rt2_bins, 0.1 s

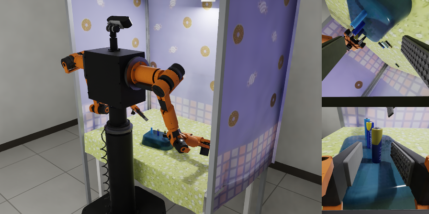R 399 -36 85, 0 99 -16, 100 0 1, 39. L 424 182 136, 0 -87 -50, 72 34 -60, 71. Camera -993 -1146 938, 72 60 -34, 64 -77 0

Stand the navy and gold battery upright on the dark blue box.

0 128 124 129 128 128 128 113 128 128 128 128 128 128 0
